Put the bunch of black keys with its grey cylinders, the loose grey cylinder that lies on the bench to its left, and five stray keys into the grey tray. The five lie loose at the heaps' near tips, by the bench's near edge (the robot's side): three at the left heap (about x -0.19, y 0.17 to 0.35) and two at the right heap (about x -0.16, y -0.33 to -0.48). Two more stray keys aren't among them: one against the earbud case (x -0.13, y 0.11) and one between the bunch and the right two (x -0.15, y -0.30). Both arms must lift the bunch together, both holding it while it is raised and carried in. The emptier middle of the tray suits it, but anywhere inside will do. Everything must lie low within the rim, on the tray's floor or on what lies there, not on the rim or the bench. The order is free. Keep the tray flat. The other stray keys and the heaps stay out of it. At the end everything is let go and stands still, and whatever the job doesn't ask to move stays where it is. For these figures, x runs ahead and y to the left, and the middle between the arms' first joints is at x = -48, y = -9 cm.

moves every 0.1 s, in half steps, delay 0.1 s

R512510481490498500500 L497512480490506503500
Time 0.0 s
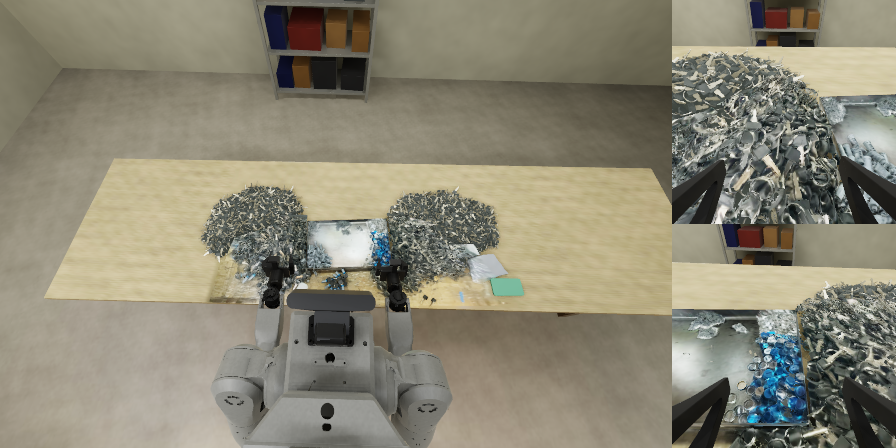C564 R562798354500536593600499500089e555789195 L440797358502534594600501497089e440789198

R523518460480496500500 L496518459482514504500
R536526444476496499489 L493524444478518506489
R536526440477494497489 L488526437477516507489
R531528440476494499478 L492528438475516506478
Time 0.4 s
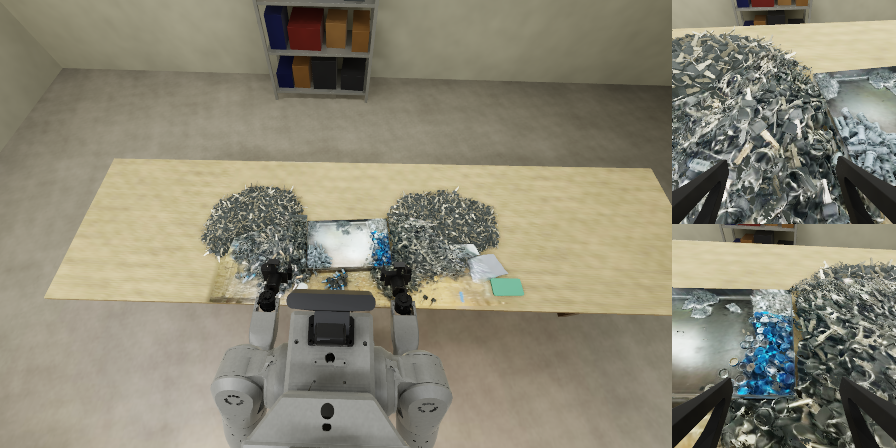C564 R567802347499546589600499502081e559788191 L440801351509546589599503488081e433787195

R532528439476494499485 L494526440476518505484
R532526442476494499476 L491524440478518506476
R532526439476494499485 L492524438477516507485
R534526440476494499476 L493526437477516507476
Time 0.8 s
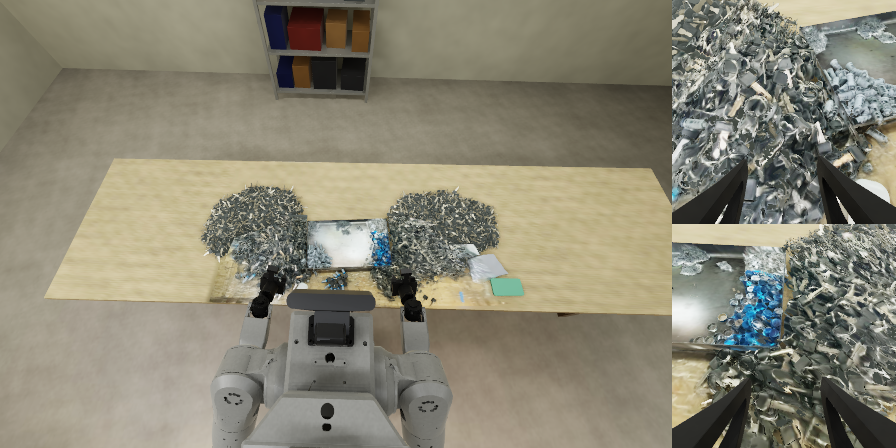C564 R574808336496560580600498506050e566783185 L438808339517561578597504476049e421781189

R534526440476494499486 L495524438478518506485
R531528440474494500483 L491528440478518506483
R528526444476496499492 L493526444478516506492
R516516462486496499495e543476483 L497516465488510503495
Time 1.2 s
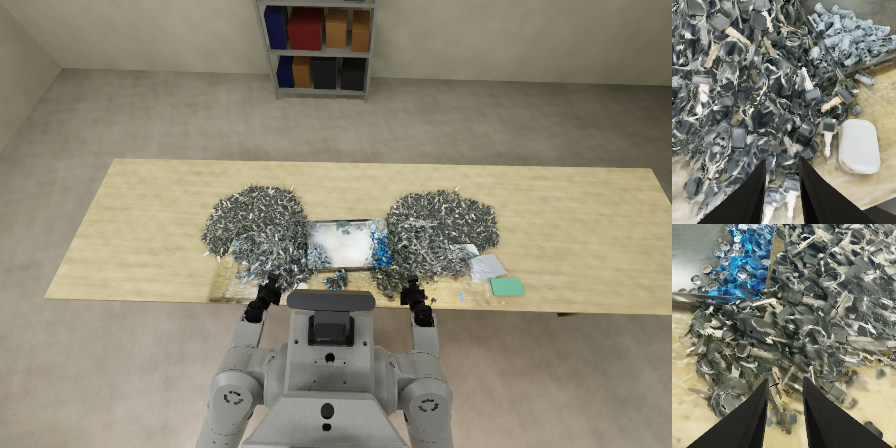C564 R581814325494572569600499510024e574779180 L437814328523573564593502464023e410775185

R512514471490496500500e539476485 L498512473490508503500e461476495
R513516470489496501500 L500514474492508501500e462478496
R515518471487498500500 L496518472490508503500
R512518474490498500500 L498514476492506501500
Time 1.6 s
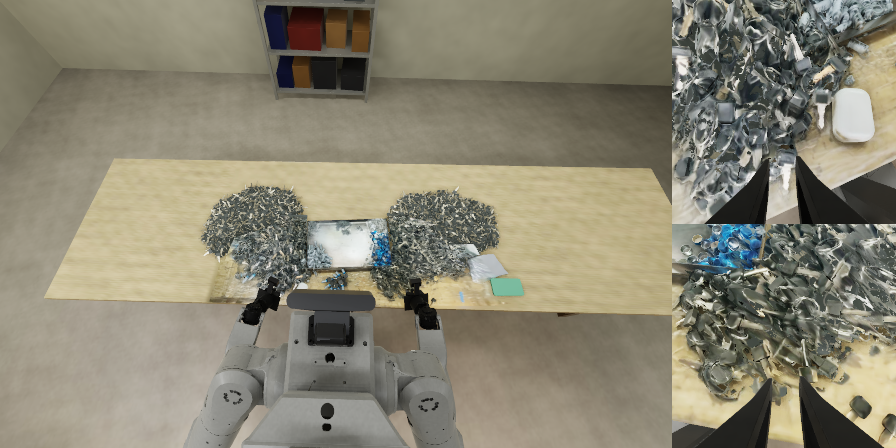C564 R585816320493577563599499512021e581775177 L436817322525578557591501458020e402771185

R505512484494498501500 L499510484494504501500
R501514488 L502508491
R499514492 L502510494
R499516492e514490495 L502512494
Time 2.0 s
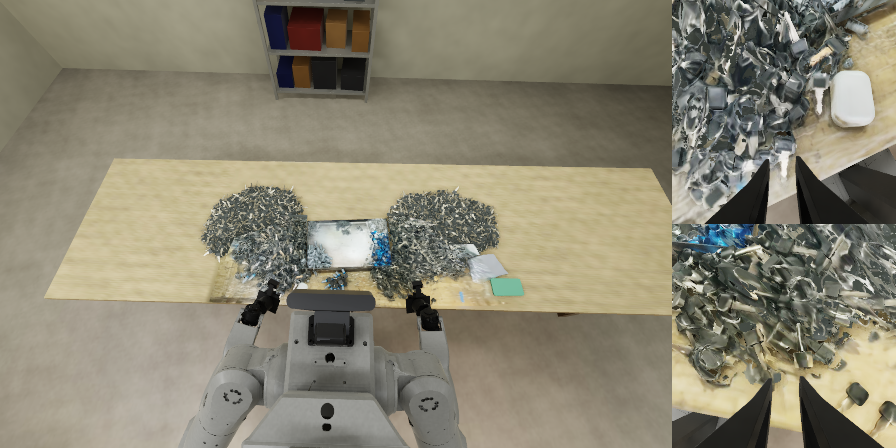C564 R586819317493579561599499512021e583773176 L436820320526580554590501456020e399769184

R499516492e516490495 L501512496
R500516493 L502512497
R500516493 L502512497
R498510493 L501506498
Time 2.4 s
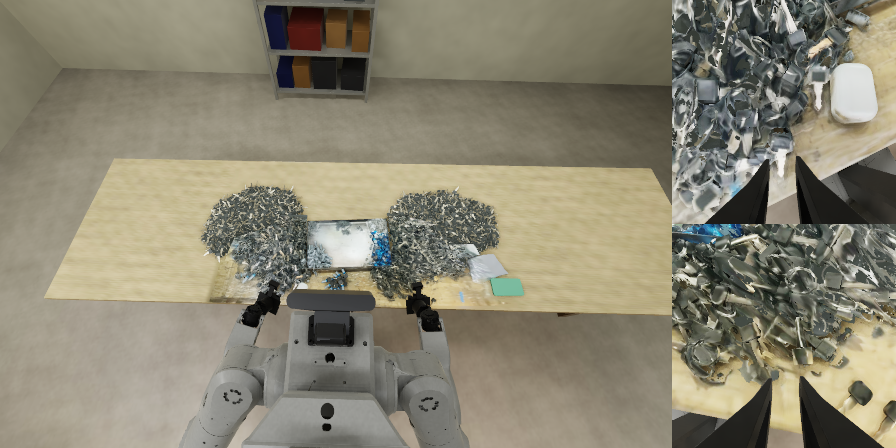C564 R587822317493579561599499513021e584772175 L436822319526580553590500456020e399769184

R496504495 Le494494498
R495502496 Le494494498
R495500496 L501496498
R495500496 L501496498
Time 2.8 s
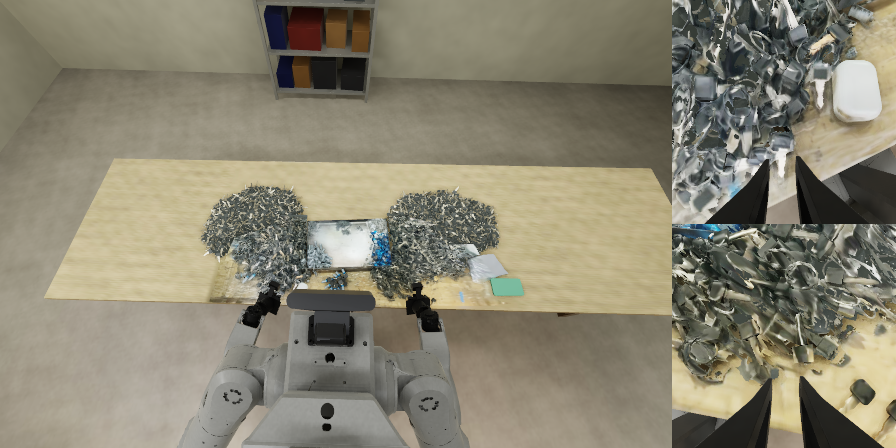C564 R587823316493579560599500513021e584772175 L436823319526580553590501456020e399768184

R497500498
hold
hold
hold
